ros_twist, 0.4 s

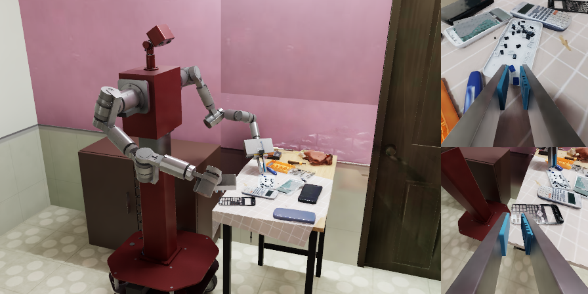R 423 -238 99, -21 76 -61, 95 30 4, 16. L 500 175 31, 39 -64 -66, -86 -51 -1, 14. Camera 956 -1674 842, -32 88 -34, 94 35 0

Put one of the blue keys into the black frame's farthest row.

right_twist: {linear: {x: 0.000, y: 0.000, z: 0.000}, angular: {x: 0.00, y: 0.00, z: 0.00}}
right_gripper: {position: 0.014}
left_twist: {linear: {x: -0.002, y: -0.001, z: -0.009}, angular: {x: 0.00, y: 0.00, z: 0.00}}
left_gripper: {position: 0.014}
